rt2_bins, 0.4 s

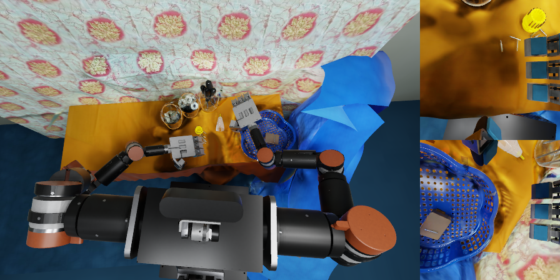R 499 -146 181, 6 -30 -95, -98 16 -11, 74, tips -100 -54 143, -122 -144 145, -94 -161 142, -67 -176 139. L 298 126 88, 3 27 -96, 73 -66 -16, 55, tips -102 59 139, -108 130 141, -80 143 138, -50 153 133. Camera 36 -15 1238, 31 2 -95, 7 -100 0

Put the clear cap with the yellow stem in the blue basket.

0 129 131 130 132 128 127 119 128 128 128 128 128 128 128 128 128 128 128 128 128 128 128 128 128 128 156 128 128 128 128 128 128 128 128 128 128 128 128
